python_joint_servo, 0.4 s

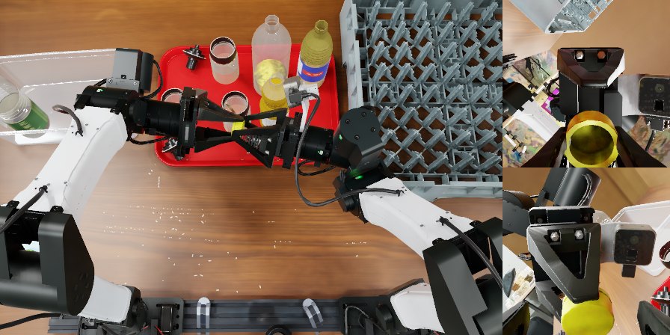R joints 23 87 35 52 -52 45, 298 26 239, 24 97 -1, 67 -18 -72, 70. L joints -6 96 69 -45 78 -63, 300 44 239, -6 -98 -18, 70 -17 69, 31. Camera 18 5 889, 31 1 -95, -1 -100 -2
right.servo_j([0.394, 1.526, 0.615, 0.914, -0.909, 0.785])
right.gripper.move(0.070)
left.servo_j([-0.097, 1.674, 1.197, -0.786, 1.363, -1.096])
left.gripper.move(0.031)

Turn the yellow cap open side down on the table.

right.servo_j([0.407, 1.529, 0.615, 0.914, -0.891, 0.778])
left.gripper.move(0.000)
